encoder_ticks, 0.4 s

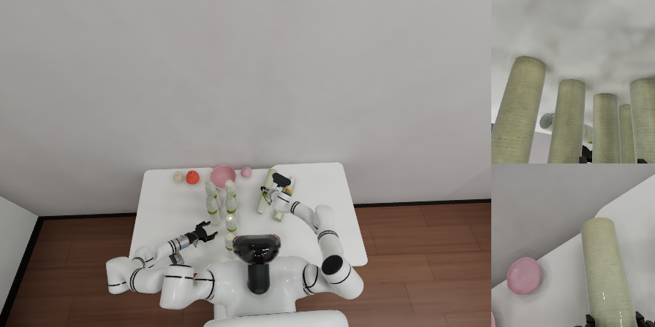R joints 58 111 -140 -42 -145 -36 270, 524 -95 58, 55 12 -82, -35 -87 -36, 46. L joints -8 -74 154 64 -11 50 146, 297 199 135, 49 -76 -42, 82 56 -6, 59. Camera -124 31 1406, 52 -1 -85, -5 -100 -2
2710,3308,454,1569,395,1643,5123,46,1952,1209,3805,2778,1923,2618,3708,59

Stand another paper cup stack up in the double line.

2713,3217,472,1390,404,1524,5155,39,1952,1209,3805,2778,1923,2618,3708,60
